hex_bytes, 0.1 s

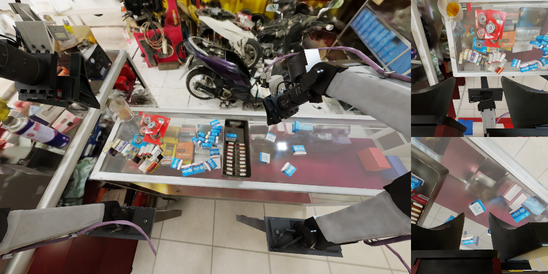R 263 440 316, -16 93 33, 87 -3 50, 46. L -334 250 242, 5 88 47, 100 -1 -8, 87. Camera 550, -2 88 48, 100 2 0

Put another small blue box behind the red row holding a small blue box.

7F19277F177A7EB98A68A800800800800800800000
